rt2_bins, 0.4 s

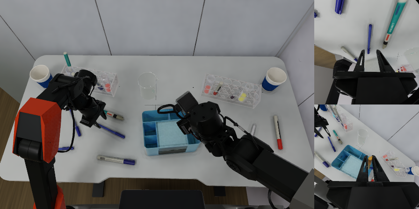R 304 -80 240, 77 36 -52, 54 -80 26, 10. L 329 212 67, -8 -20 -98, 90 -43 1, 32. Camera 5 -5 853, 45 1 -89, 1 -100 -1

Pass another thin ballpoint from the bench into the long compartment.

0 128 128 118 128 128 128 255 126 128 119 128 129 128 173
